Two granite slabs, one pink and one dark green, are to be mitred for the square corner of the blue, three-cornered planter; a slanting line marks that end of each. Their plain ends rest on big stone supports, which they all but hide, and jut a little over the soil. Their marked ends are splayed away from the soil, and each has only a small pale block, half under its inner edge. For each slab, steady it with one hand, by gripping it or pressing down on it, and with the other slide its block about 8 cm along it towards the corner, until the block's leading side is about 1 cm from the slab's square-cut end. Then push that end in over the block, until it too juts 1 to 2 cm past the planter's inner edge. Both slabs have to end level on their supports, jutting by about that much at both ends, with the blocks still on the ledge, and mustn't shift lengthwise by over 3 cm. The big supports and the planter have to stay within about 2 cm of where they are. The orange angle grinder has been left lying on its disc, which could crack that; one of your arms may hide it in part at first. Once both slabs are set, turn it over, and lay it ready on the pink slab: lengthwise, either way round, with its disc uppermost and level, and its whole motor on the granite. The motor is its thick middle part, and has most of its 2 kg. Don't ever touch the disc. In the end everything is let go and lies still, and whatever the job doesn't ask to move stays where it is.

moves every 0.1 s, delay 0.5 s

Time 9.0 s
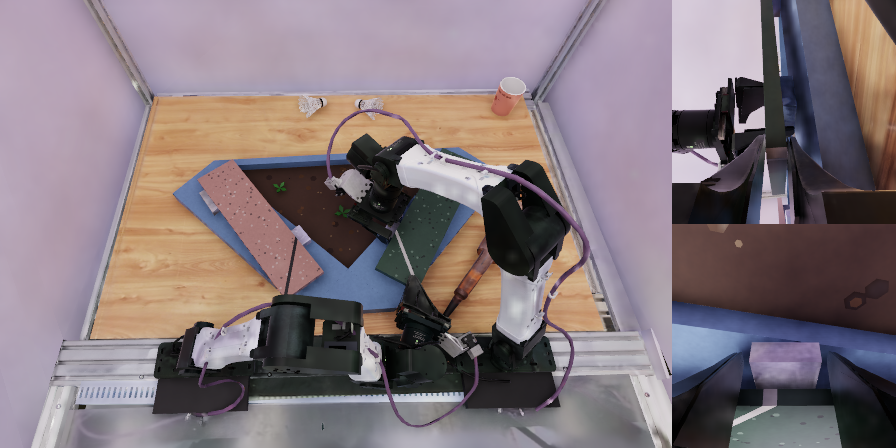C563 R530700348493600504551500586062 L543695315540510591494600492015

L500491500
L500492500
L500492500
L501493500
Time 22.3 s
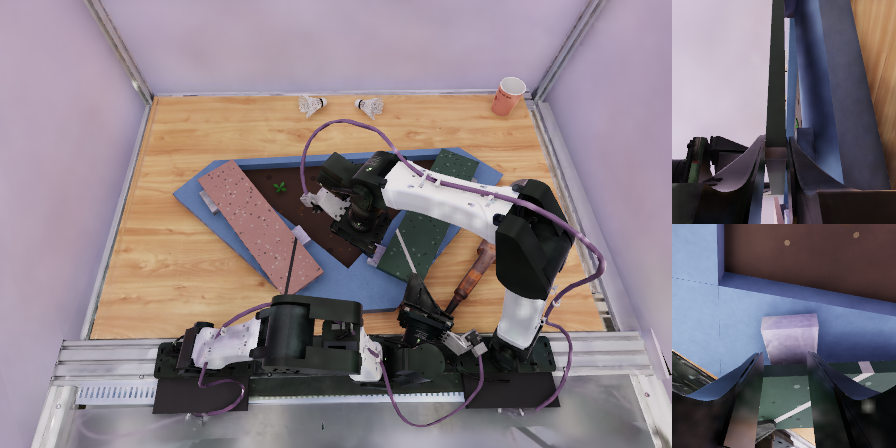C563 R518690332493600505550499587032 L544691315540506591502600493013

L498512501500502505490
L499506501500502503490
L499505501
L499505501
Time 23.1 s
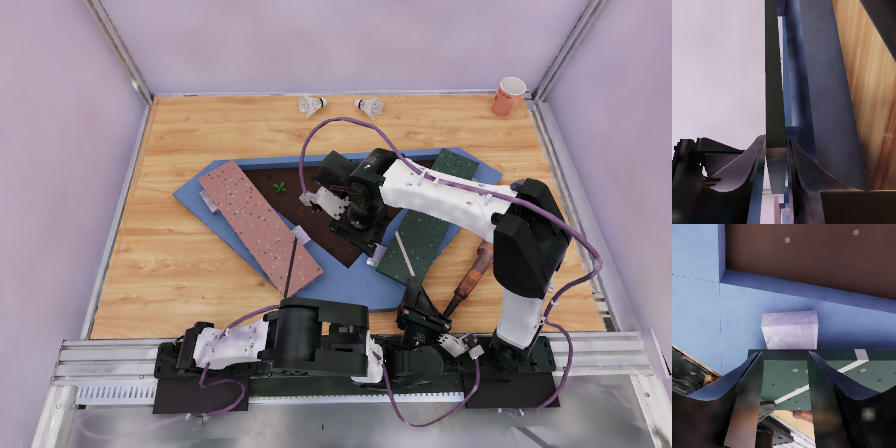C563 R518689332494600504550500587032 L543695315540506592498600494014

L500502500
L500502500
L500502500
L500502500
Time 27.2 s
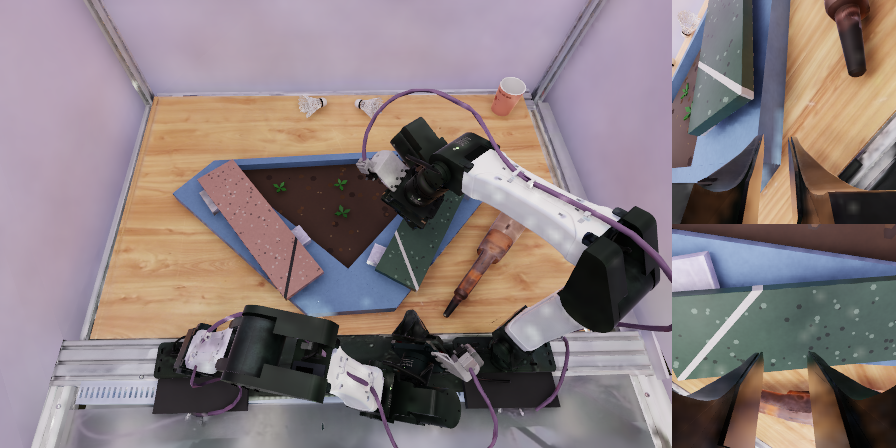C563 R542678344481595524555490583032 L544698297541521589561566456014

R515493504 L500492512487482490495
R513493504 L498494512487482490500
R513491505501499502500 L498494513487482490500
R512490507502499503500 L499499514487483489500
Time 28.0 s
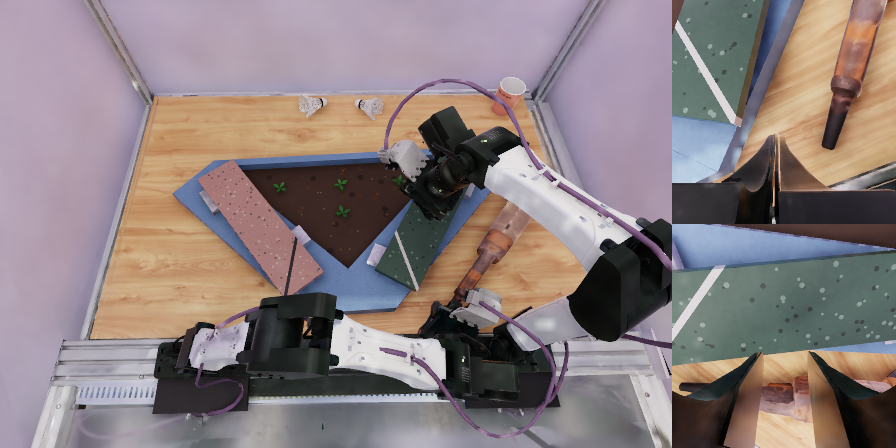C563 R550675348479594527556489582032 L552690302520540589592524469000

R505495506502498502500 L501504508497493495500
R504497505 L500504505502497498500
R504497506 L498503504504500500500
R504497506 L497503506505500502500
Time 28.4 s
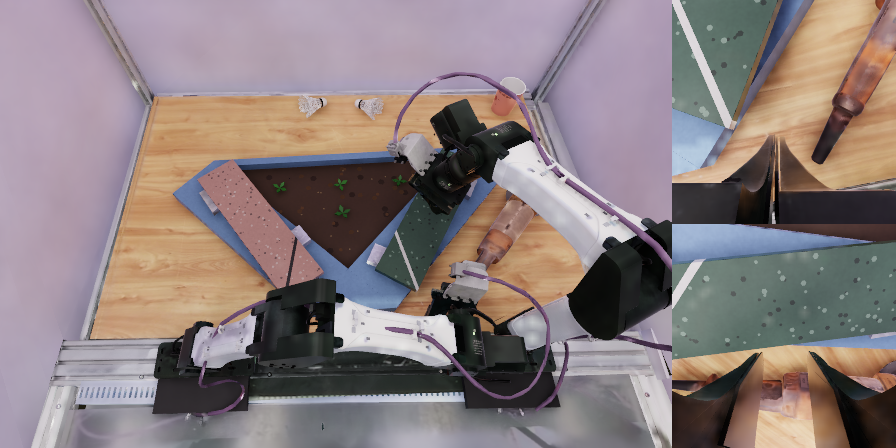C563 R554674351479593529557488581032 L552692306511556582599504484000

R504498507501499502500 L497500507506501501500
R505500507501499502500 L501495509506501499500
R505501508501500503500 L499496510506501499500
R504501507 L501490509506501499500
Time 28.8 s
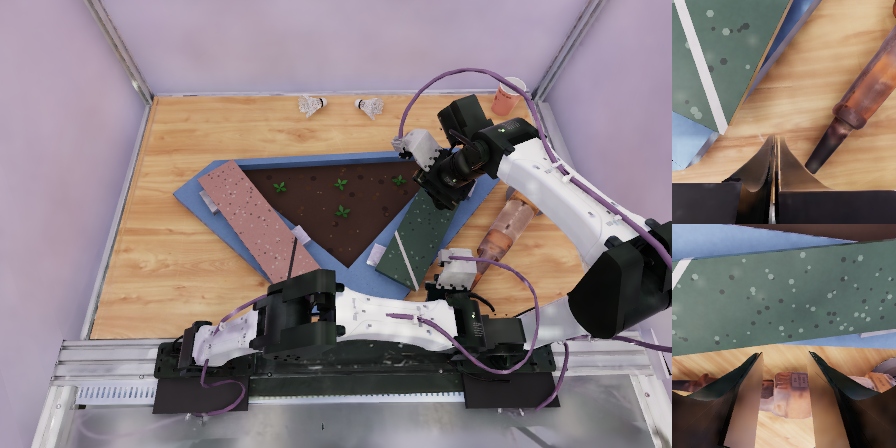C563 R555673353478593530557487582032 L552696308508561579600499491000

R501501506 L504485508507501498500
R499501505 L506481506507501498500
R498501505 L505481506507502498500
R498501505 L505481506507502499500
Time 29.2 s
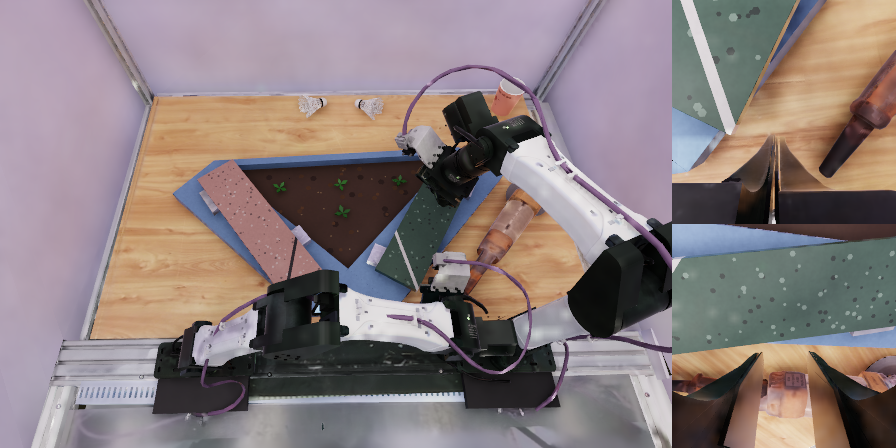C563 R557672354478593530557487581032 L550700308507562578600500491000

R499501504 L505481506507502499500
R499501503 L504481506507501499500
L504481506507501498500
L504482505506500498500
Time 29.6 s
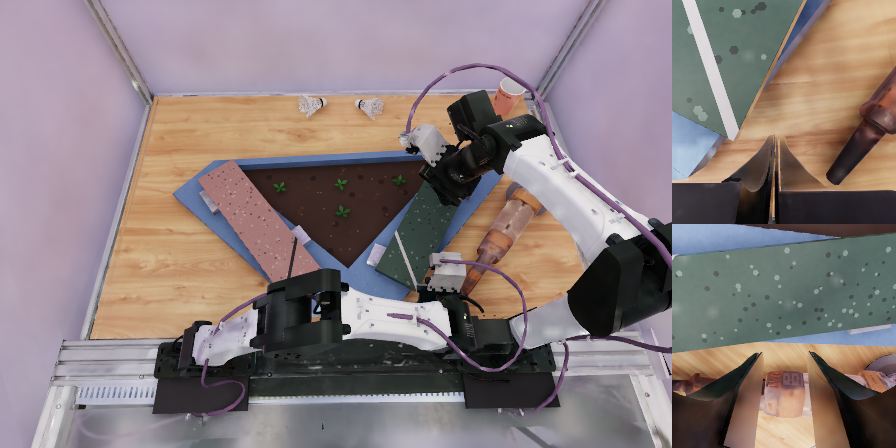C563 R558672355477592531557488581032 L549701308506562578600500492000

L504485503505500498500
L503490502503500498500
R501501498 L499498501
R501501498 L497503500
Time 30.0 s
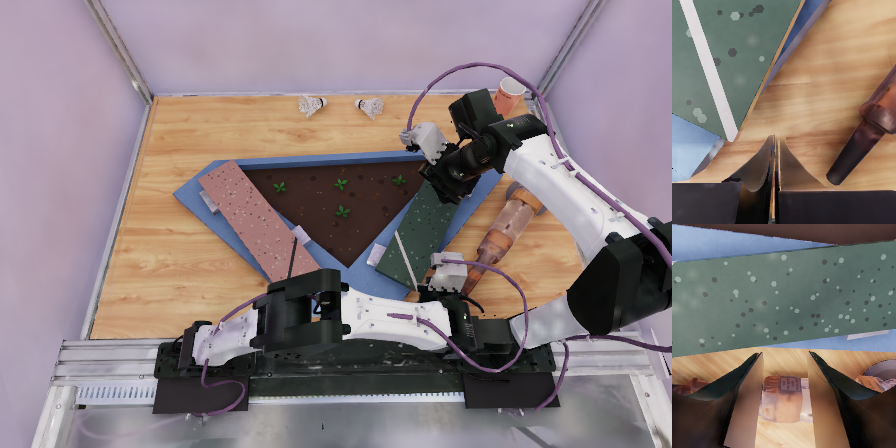C563 R557672356475592531557488581032 L549701309506561579600501491000

L497505499
R501501498 L497506499
L497506499
L497506499
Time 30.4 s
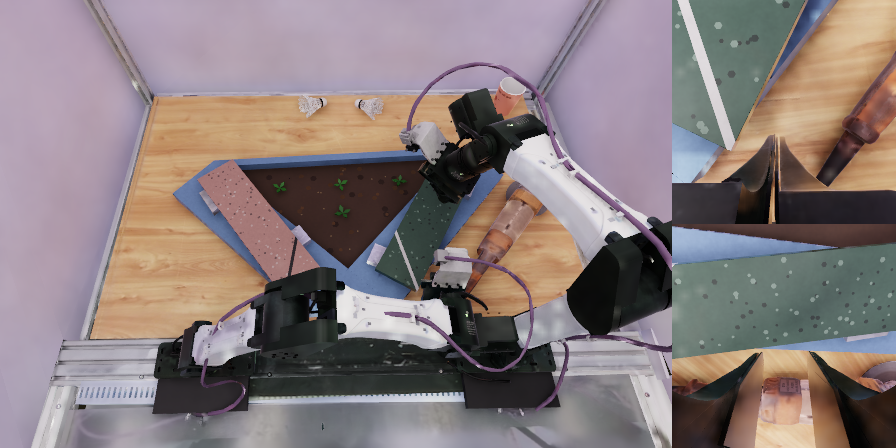C563 R557672356475592532557488581032 L551696311508557582600499491000

L497505499
L498505499
L499504499
L499503499
L499503499
L497503501
L495502502
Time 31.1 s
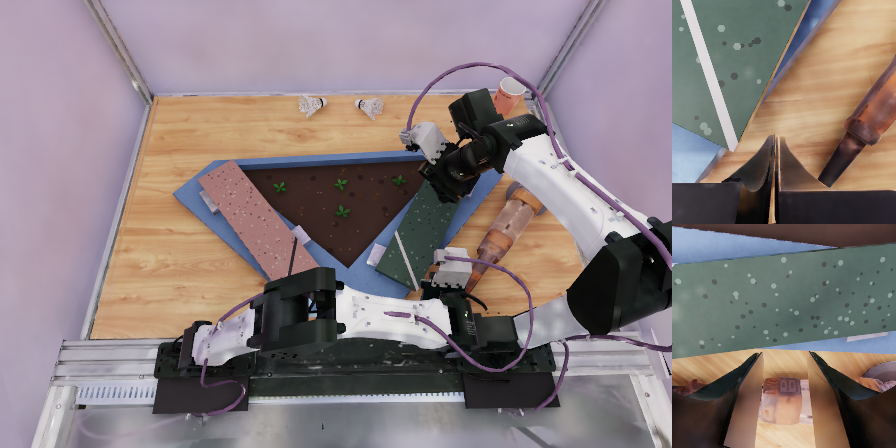C563 R557672356475592532557488581032 L550696311508556582600499491000

L491501506
L491498508
L492493510499500496500
L493491513499500495500
L491492516499500496500
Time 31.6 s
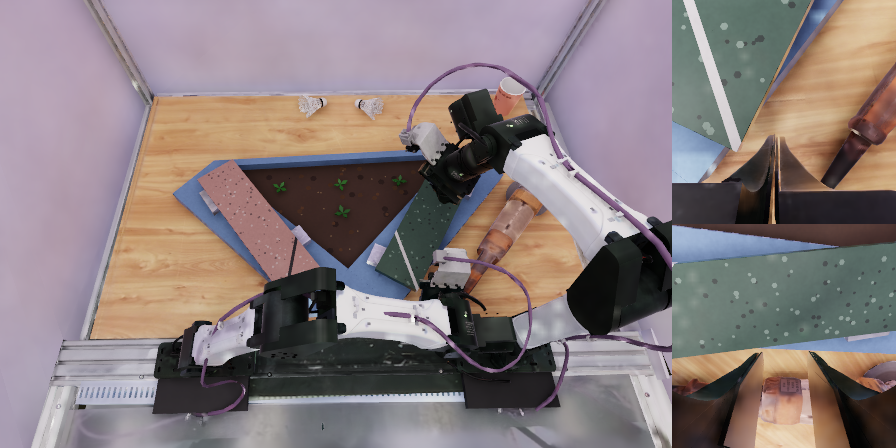C563 R557672356475592531557488581032 L549697311507557582600501491000

L487495518
L482496522
L478496525501498503500
L476498526502497505500
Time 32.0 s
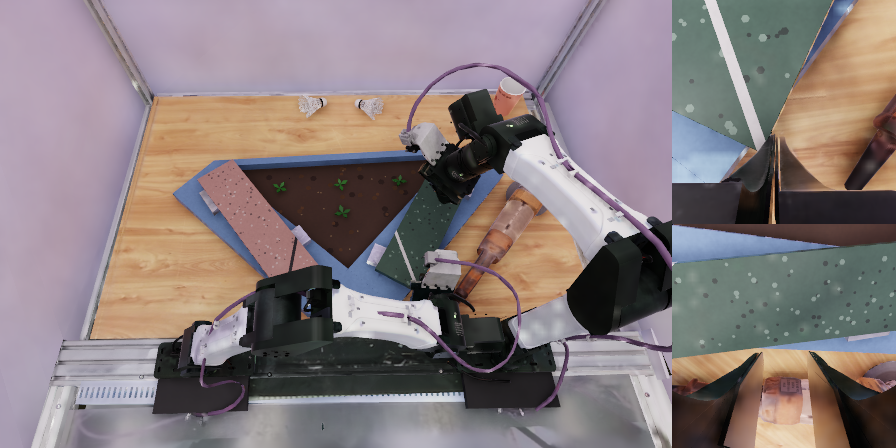C563 R557672356475592531557488581032 L546698311508557582599500490000

L475499527503497506500
L475501526503497507500
L476502524503497508500
L475503525503497509500
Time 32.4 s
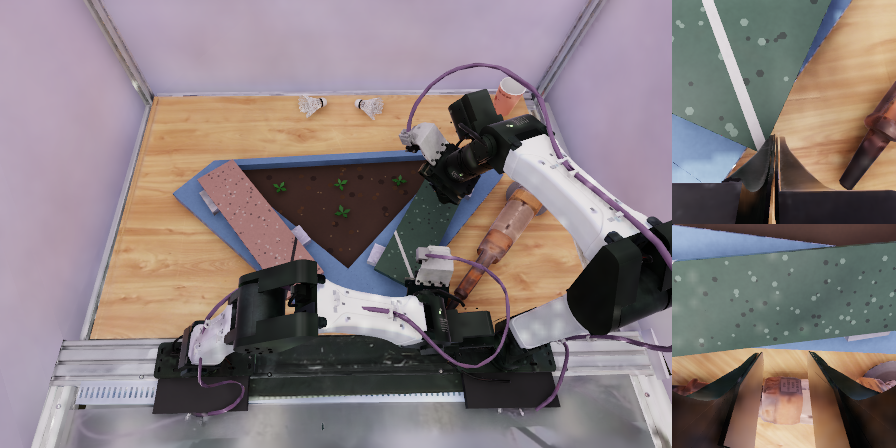C563 R557672356475592531557488581032 L545697312514558580599493488000

L474503525503496509500
L472504526504496509500
L471504527504496510500
L472505525504496511500
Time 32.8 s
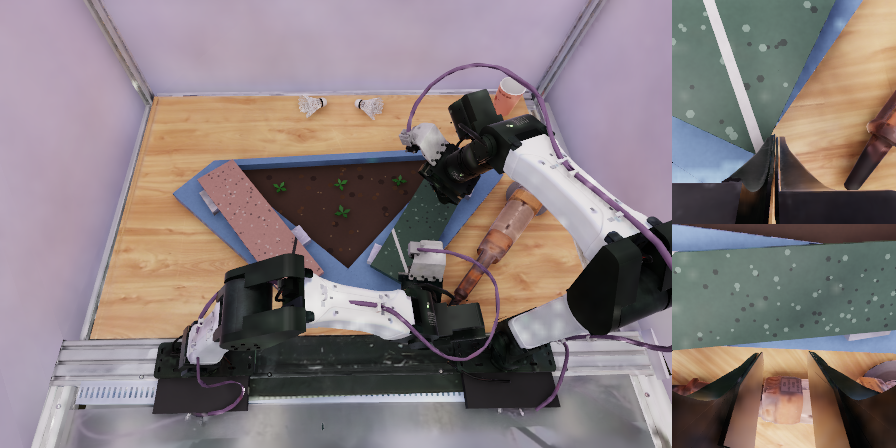C563 R557673356475592531557488581032 L543696313516558580599490487000

L474505524504496511500
L475506523504496511500
L475506522504495511500
L475506522504495511500
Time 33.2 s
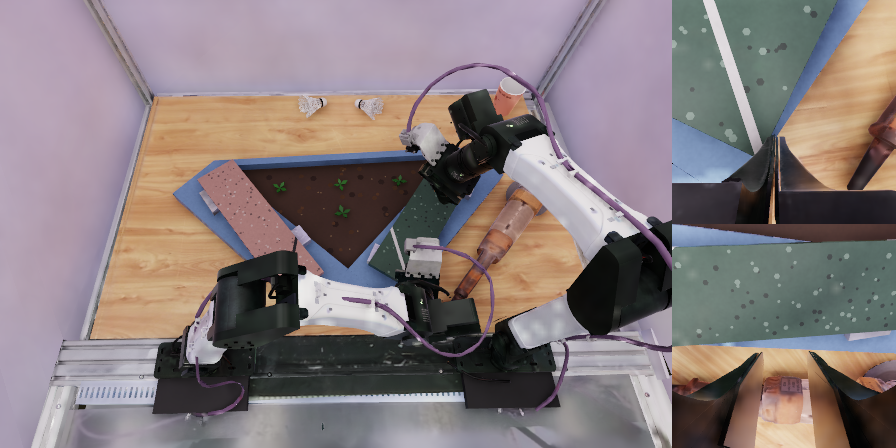C563 R557673356475592531557488581032 L542696314517558579598489487000

L475506522504495511500
L475506521504495511500
L478505516503496510500
L483504510503498509500
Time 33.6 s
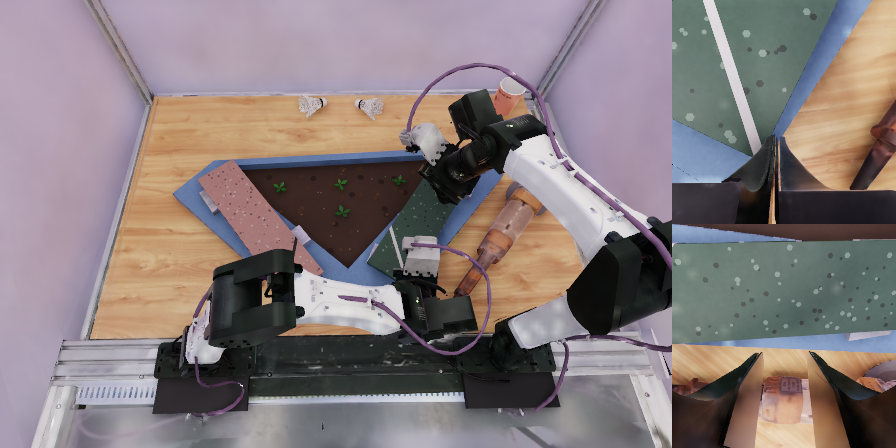C563 R557673356475592531557488581032 L542696315518558579598489486000

L491502502503499505500
L498501497502501502500
L502500495
L503500495
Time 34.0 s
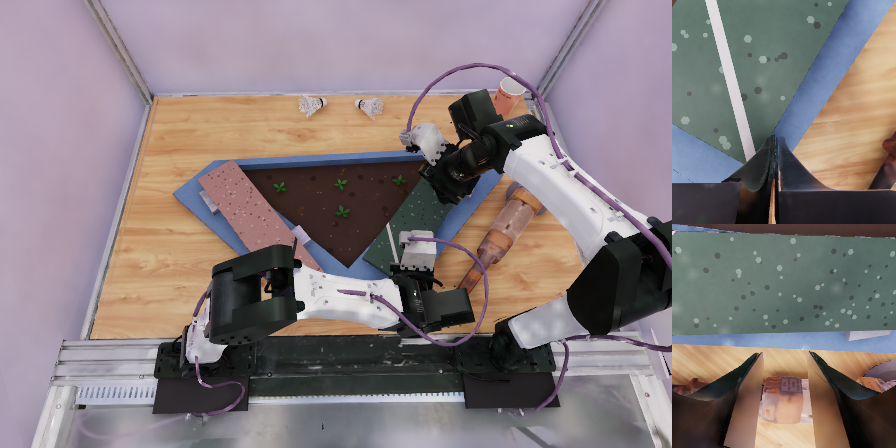C563 R557673356475592531557488581032 L538696320512558580599494490000

L503500495
L504500495
L504501495
L505500496
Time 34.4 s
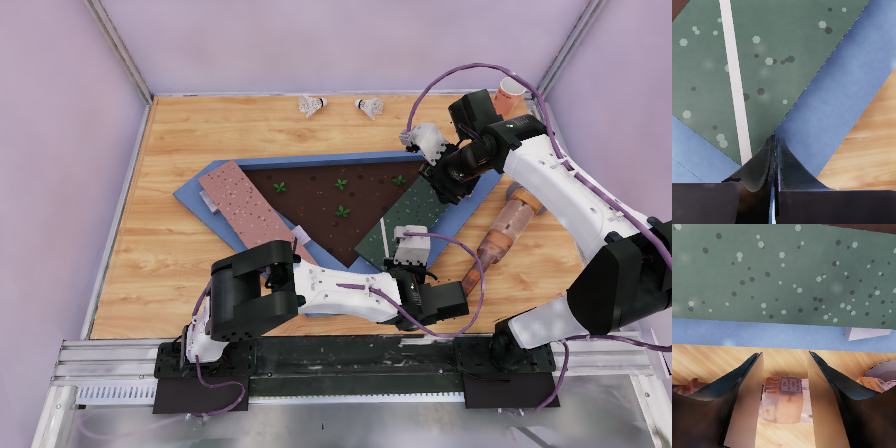C563 R557673356475592531557488581032 L534697322508558581600499491000

L505500496
L505500497
L505500497
R496487494504497500500 L508500495
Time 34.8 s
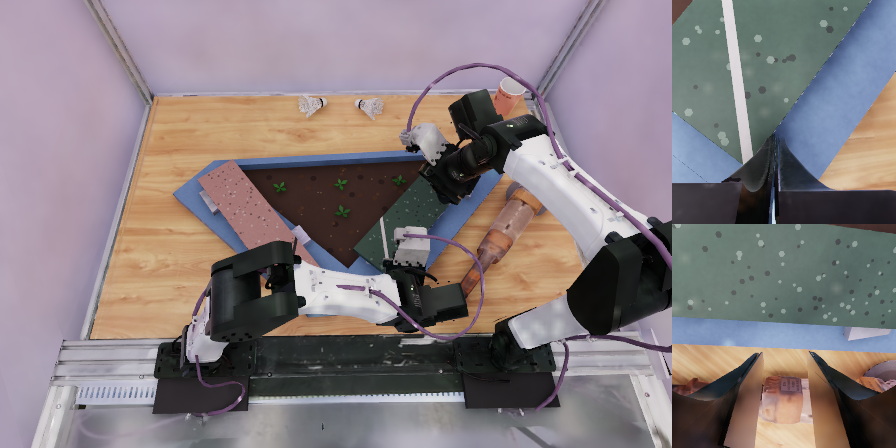C563 R557672356475592531557488581032 L534697321507557582600500491000

R493474488508495500500 L510499493
R491466484510494500500 L512498491
R487461480512492499500 L516494489
R483463479512491499500 L521490486498500497500
R483467481511492498500 L525488484498499495500
R480466481512492499500 L516485476493501491500
R478465482513492499500 L504485469489503488500
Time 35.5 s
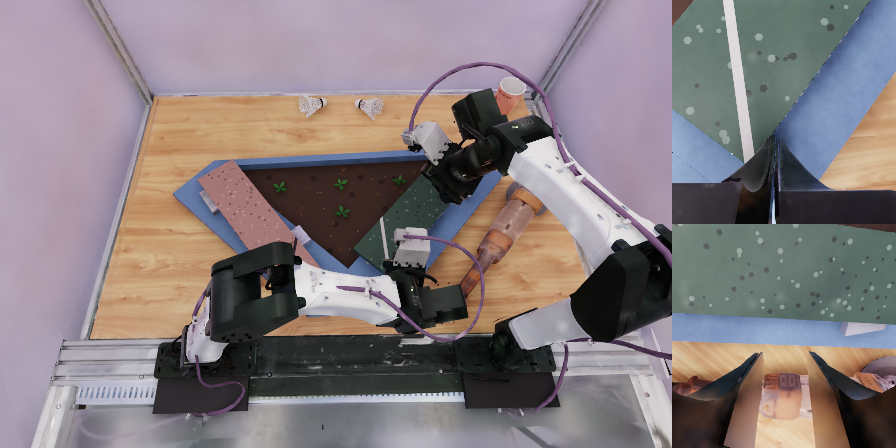C563 R557667354474590536556483581032 L533697321507556582600502490000

R476464483514492499500 L494484465486505486500
R473464482515492501500 L488482469481506485514
R471465482516493502500 L489480474478506483506
R470467482515493502500 L491485478476506483505
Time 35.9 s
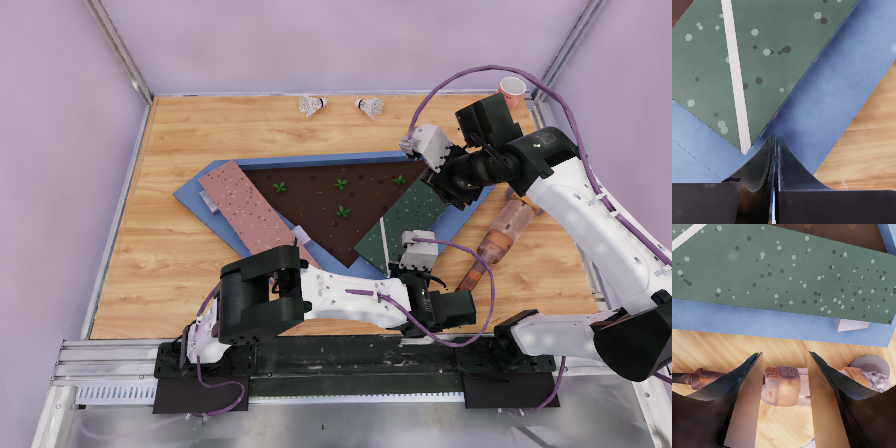C563 R552657346471585543548474584032 L535695319505556583599506490000

R468472480515493503500 L490493488475507485504
R466476480516493503500 L488497498475507487507
R466478481516494504500 L490498504476508488506
R465486481516494505500 L493495508477510488508
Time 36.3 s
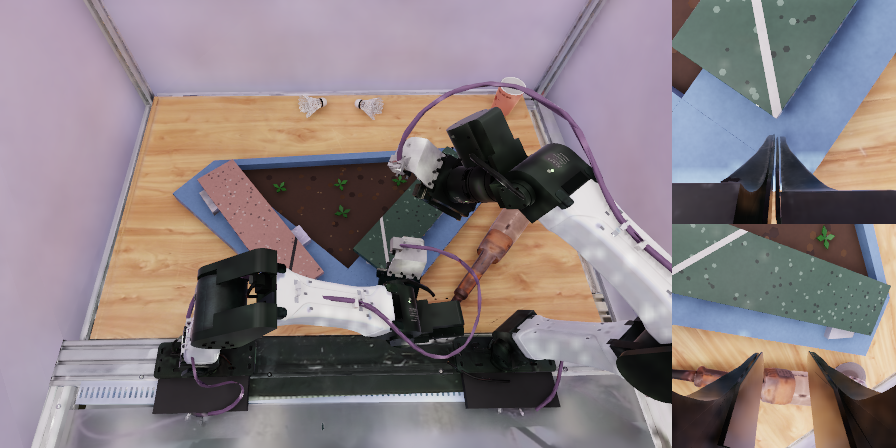C563 R545649338465580550537463585032 L526692312509562578599503486010

R465496482515495504500 L497493511478513487508
R465501483515495504500 L499492513480515487507
R463505484515495504500 L503489515482517488510
R461507486516496505500 L508485515484519489509
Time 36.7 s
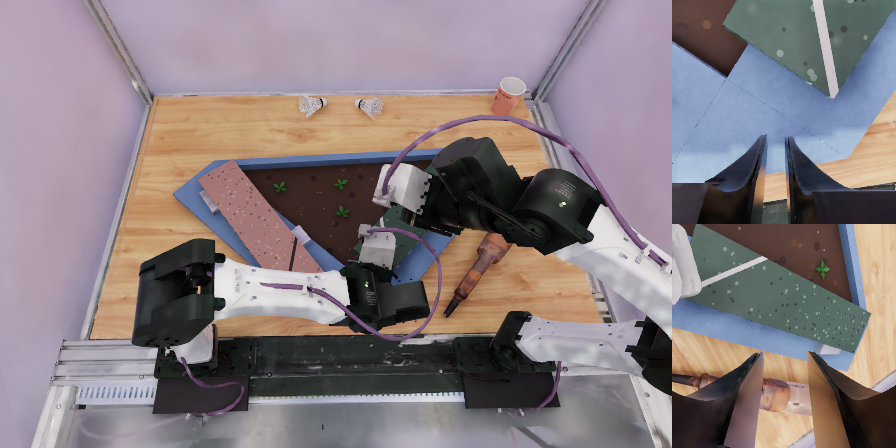C563 R536643328458573554525452584032 L513691314511574566599498486011

R460509486517496505500 L511483517485520490507
R458511486517497505500 L514480517487521491509
R456513488518497505500 L518475517488521491509
R455516489518498504500 L520474517489521493507
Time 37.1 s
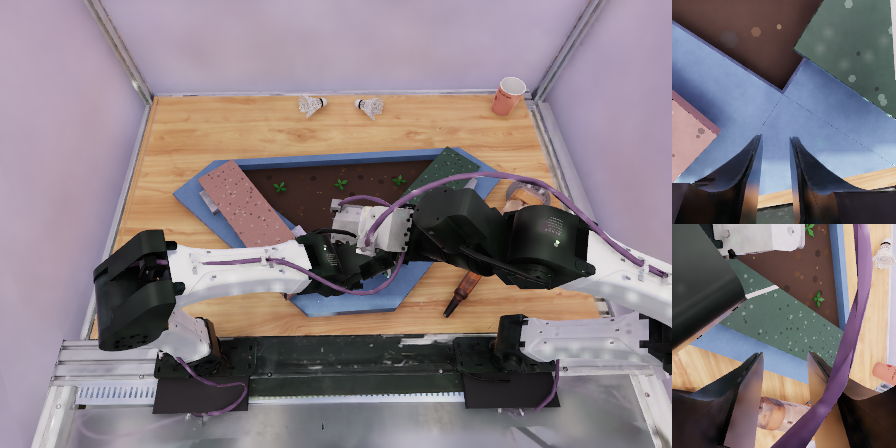C563 R527646319452567557514442580032 L502692321513584553598496483022

R464510494515499504500 L521481510491518493500
R463508494516500504500 L519486508490517495509
R462508493517499505500 L517487507490516496509
R457514489519498504500 L518485512490516497507
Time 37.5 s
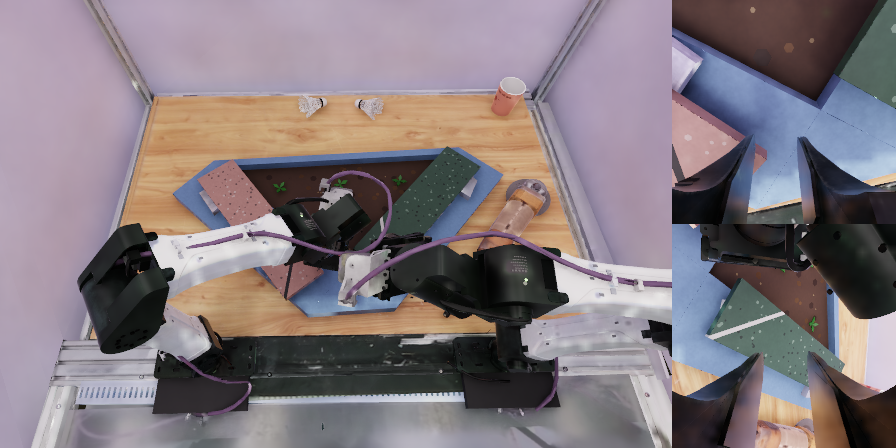C563 R518652312446559561506431572032 L497690328516590541596495473036

R465513490516499503500 L519485511492513495500
R464509491516500504500 L516488509492514495509
R462507490517500505500 L514491507492514496509
R458512488519500504500 L513492510492515497507
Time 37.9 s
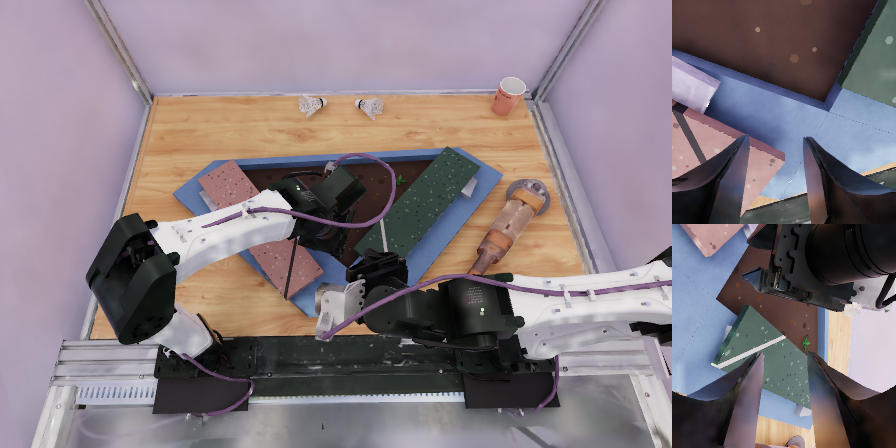C563 R511658309444552565503423564032 L496688331516593533593497463042

R467512489515500503500 L515492509493512495500
R468511489515500503500 L512494508494512494509
R467508488515500505500 L509495508494512494509
R461513485516500504500 L507497511495512494507
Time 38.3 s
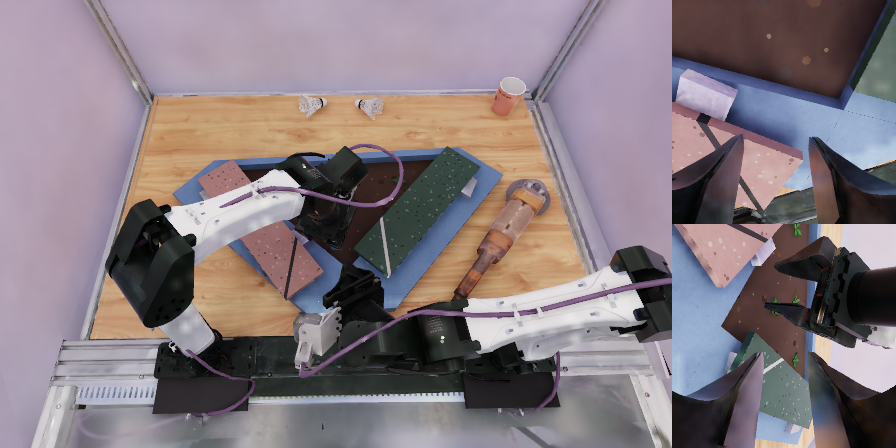C563 R500665305442542570499414551032 L494687335511596525588501453053

R469512487513500503500 L512496511496510493500
R469509486512499504500 L511498510496510492500
R466504485512499506500 L510498510496511492500
R460509481513498506500 L508499511497512491500
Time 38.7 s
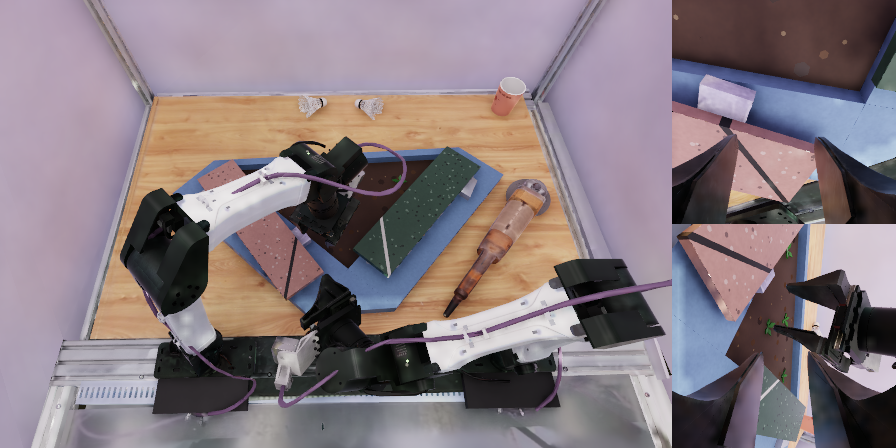C563 R491671302441533573496408539032 L490687338507598518583505445062

R466509482510499505500 L511498510497509491500
R468510482510498505500 L511498509497510491500
R471507483510498506500 L511500507496510491500
R469510482510498506500 L510501507496510491500
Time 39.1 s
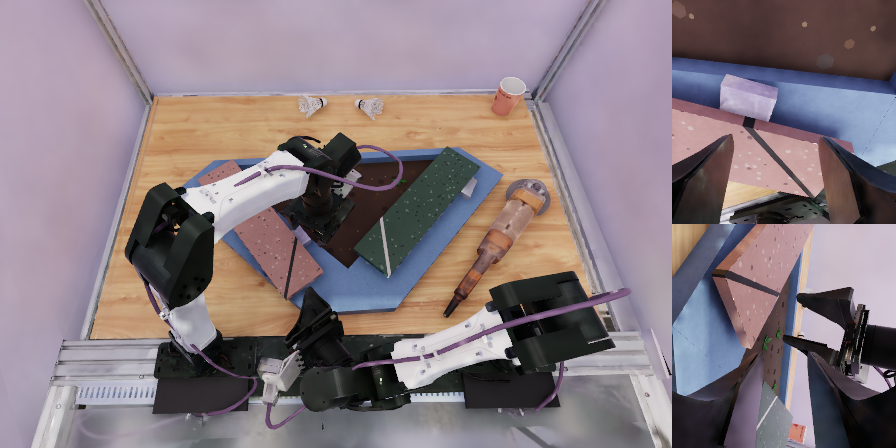C563 R484679299440527575491404527032 L486688340503599515578507438062

R473513482509498504500 L511501507496509491500
R482509491506500505500 L511501505496510491500
R489503498503502506500 L511501504495510492500
R494501503502503507500 L511501503495510492500
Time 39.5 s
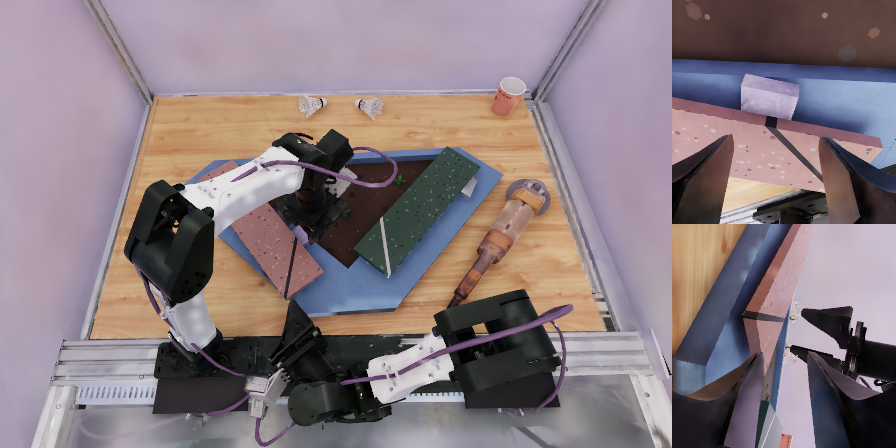C563 R476686295437520575488402517032 L482689342501599513572508431062

R495502505501504506500 L512501503495509492500
R496504504500504505500 L516500503496506491500
R497505506500504504500 L519499503497503489500
R497505508500504505500 L521498504497501489500
